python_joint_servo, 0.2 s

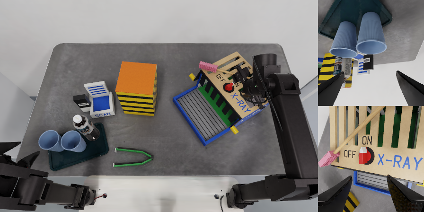R joints 3 89 98 -68 0 60, 381 -291 262, 47 3 -88, -74 -52 -41, 58. L joints 83 90 73 -91 47 -64, 157 494 196, 68 -30 -67, 40 92 -1, 88. Camera 2 8 893, 43 1 -90, 2 -100 0
right.servo_j([0.057, 1.557, 1.711, -1.184, 0.003, 1.046])
right.gripper.move(0.058)
left.servo_j([1.454, 1.563, 1.271, -1.596, 0.823, -1.119])
left.gripper.move(0.088)

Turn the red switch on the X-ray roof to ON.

right.servo_j([0.067, 1.382, 1.571, -1.124, 0.014, 1.038])
right.gripper.move(0.070)
left.gripper.move(0.089)
